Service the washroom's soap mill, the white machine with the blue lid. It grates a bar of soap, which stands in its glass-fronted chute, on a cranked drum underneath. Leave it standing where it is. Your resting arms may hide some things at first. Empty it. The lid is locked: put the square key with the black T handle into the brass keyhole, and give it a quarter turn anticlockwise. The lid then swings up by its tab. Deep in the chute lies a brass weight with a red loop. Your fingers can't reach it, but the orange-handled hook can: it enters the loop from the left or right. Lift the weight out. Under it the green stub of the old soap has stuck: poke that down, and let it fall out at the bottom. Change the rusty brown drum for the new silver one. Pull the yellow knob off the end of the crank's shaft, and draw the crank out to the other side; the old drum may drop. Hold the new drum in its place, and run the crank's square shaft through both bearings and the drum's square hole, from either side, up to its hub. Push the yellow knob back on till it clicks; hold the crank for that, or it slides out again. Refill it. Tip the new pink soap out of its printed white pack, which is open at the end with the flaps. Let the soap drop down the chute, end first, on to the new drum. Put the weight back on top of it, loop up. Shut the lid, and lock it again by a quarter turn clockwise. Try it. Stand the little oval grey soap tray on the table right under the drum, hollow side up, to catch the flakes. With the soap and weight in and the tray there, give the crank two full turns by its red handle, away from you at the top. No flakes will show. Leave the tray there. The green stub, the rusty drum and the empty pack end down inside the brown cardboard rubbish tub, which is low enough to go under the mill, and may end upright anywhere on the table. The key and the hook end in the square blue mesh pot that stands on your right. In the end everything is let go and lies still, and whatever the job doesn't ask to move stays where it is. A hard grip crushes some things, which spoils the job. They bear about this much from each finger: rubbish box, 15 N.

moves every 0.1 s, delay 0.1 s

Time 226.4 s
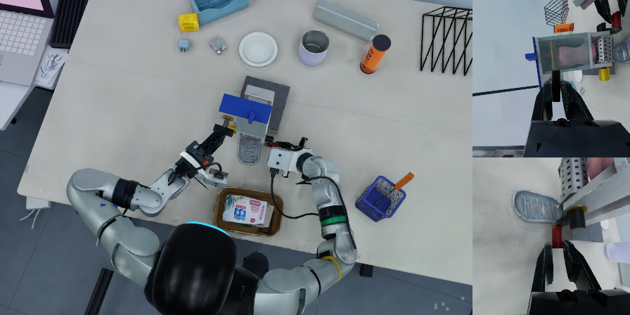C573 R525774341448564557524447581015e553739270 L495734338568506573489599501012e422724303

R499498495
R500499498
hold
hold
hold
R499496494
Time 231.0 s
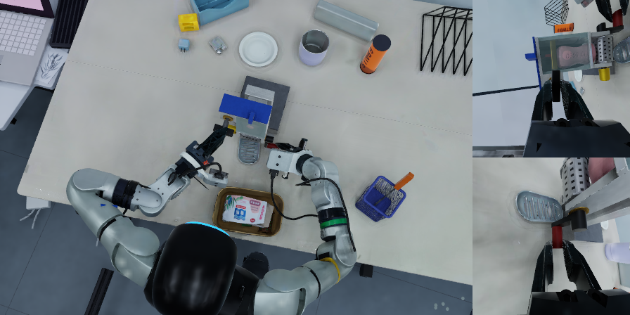C573 R525774341448564557523446581015e553740269 L495734338568506573489599501012e422724303

R497491488
R498493493
R499496498
R500498500
hold
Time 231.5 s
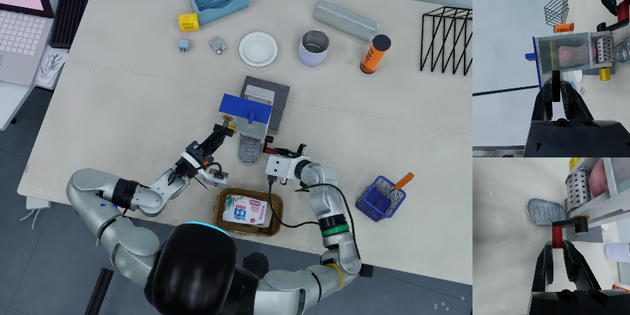C573 R523772337448564557523447582015e555740265 L495734338568506573489599501012e422724303

hold
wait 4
R500499501500500501520 L500500500500500500519
R500499501501500501520 L500499500500500500519
R502499501501500500514 L501497499501501499513
R505500502 L505493497502502497500
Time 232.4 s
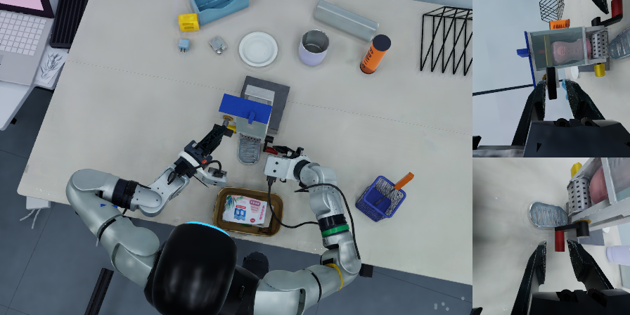C573 R522771336446564555522448582032e555740265 L493737340566510575486599498028e422724302

R505501502 L505493497502502497500
R504500502 L503494498502501498500
R502500501 L502495499
R509490492 L486495497
R516480484 L471495495
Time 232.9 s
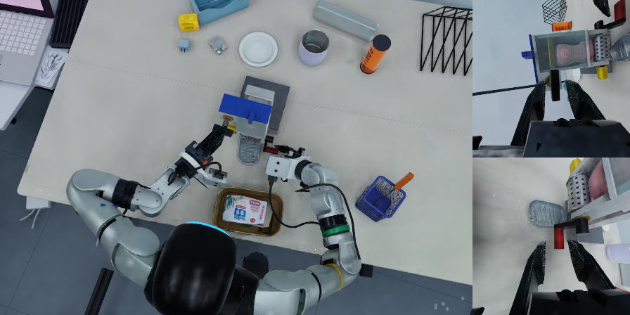C573 R523772336447564556523448582033e555740265 L494736339567508574488599500029e422724303

R505469481511498498500 L459502498499497500500
R491462484522496497500 L459506502499494498500
R480460485530494496500 L455515511499487498500
R476460486533494495500 L450522519499482498500
R470461484533493494500 L445526523499479499500
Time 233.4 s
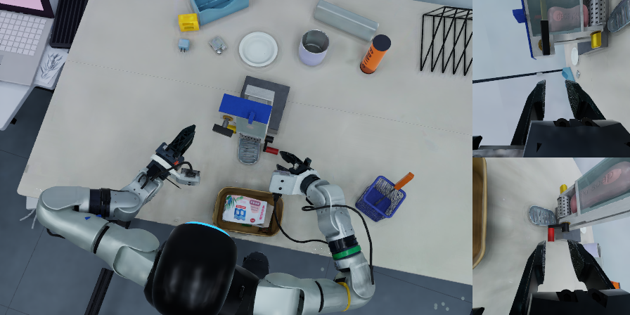C573 R524759329449552569518428567033e560737253 L474738341558506581489599500029e411714291

R467462483534494494500 L441526525499477500500
R461462488534495493500 L461517516499485501500
R457464494533496493500 L481509508499493501500
R457470503528496494500 L494504502
R460477511523497495500 L495504501
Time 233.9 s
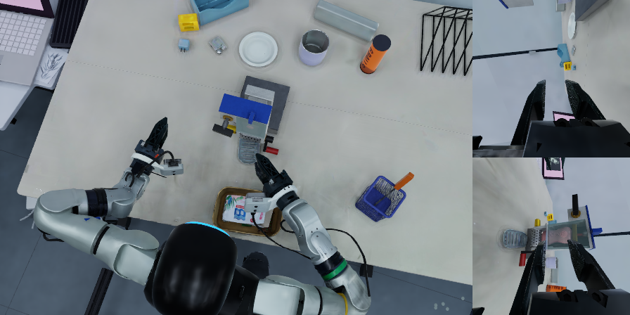C573 R510744324447521582507404528033e559740247 L459744348539506592490599498029e410714289

R465484517516498496500e478522531 L496504501
R470491521512499496500 L496504501
R483500514505500496500 L497503500
R493505506501500497500 L498502500
R498506500 L498502500
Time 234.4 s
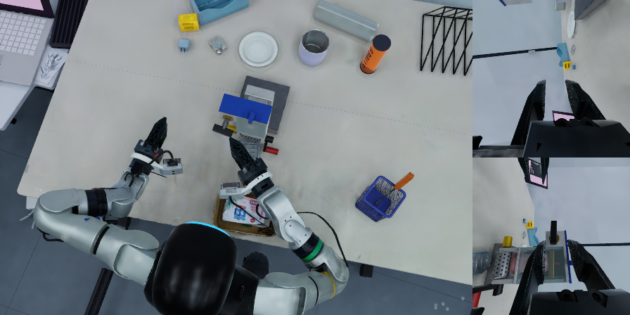C573 R496734332444500583500400500033e550748260 L458745348539507592490599497029e410714289

R497504499
R497503498
R497503498
R498502498
R498501499
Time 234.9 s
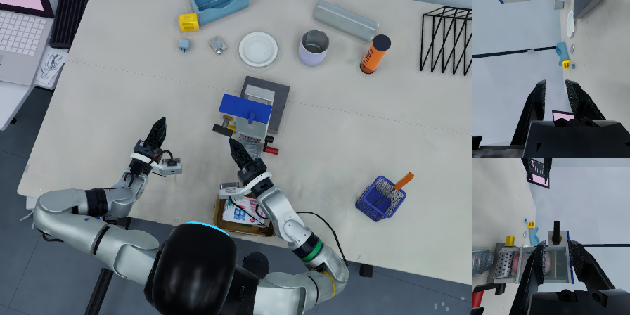C573 R495735332444501583499400501033e550748260 L458745348538507592489599497029e410714289

hold
hold
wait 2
R497499505
R494498510
R494499512
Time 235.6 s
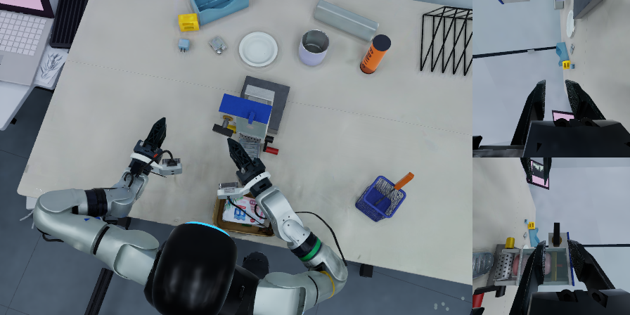C573 R494735332444501583500400501033e550748261 L458745348538507592489599497029e410714289

R498501509
R498501507
R498499508500501499500
R497499509
R497499509
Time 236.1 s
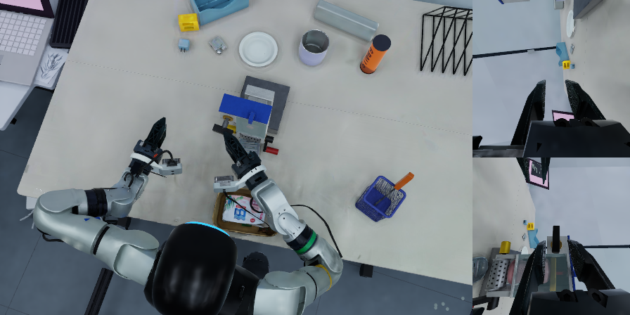C573 R492735335444501583500400501033e548748264 L458745348538507592489599497029e410714289

R497499509
R498499507
R500500504500501499466
R500500502500501499466
R500499502500501499481
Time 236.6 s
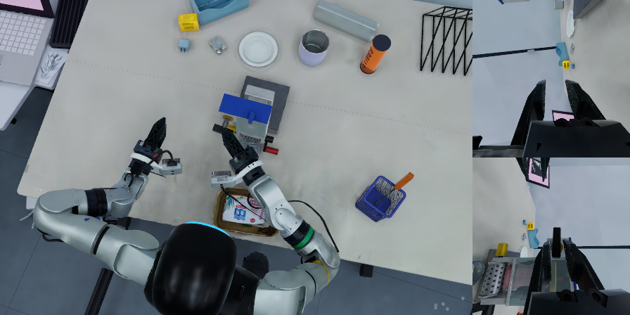C573 R491735338444502583500400502019e546748267 L458746348538507592489599497029e410714289

R500499502500501500488
R500499502500500500488
R501499502500500500488
hold
hold
R501499502
R501499502
R501499502
R501499502
R501499502
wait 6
R499499493
R496499485
R494499479
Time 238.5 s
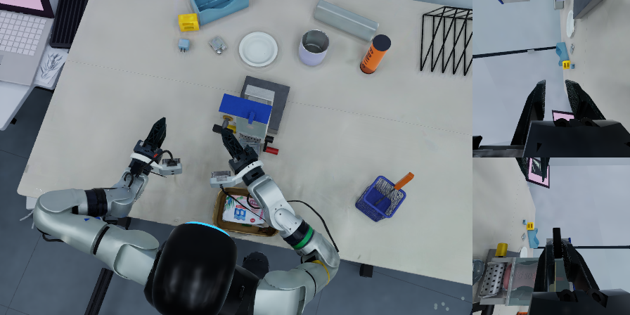C573 R491734337445502583499400502012e546748266 L458746348538507592489599497029e410714289

R494499478
R513500475495502505490
R532500473490505510490
R544498475487507515490
R543494478488507516490
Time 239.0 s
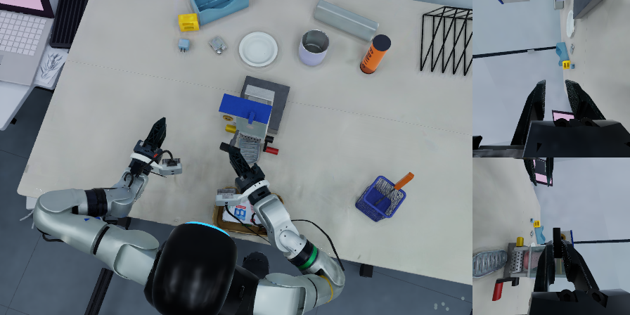C573 R497737327449507586506401512012e549750255 L458746348538507592489599497029e410714289

R546493481487508517490
R548493483486509517490e505491460
R553492486484512518490e500493465
R557492488483514519490
R559494491482516518490
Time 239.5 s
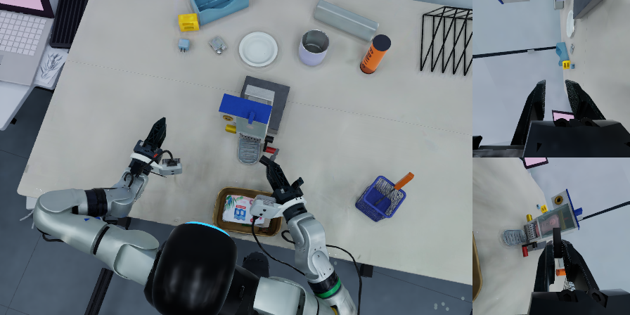C573 R520737319461518590535412533012e553746238 L458746348538507592489599497029e410714289

R560496493481517519490
R559500495480519518490
R559502496479520518490
R556504496479522518490
R556506496479523519490
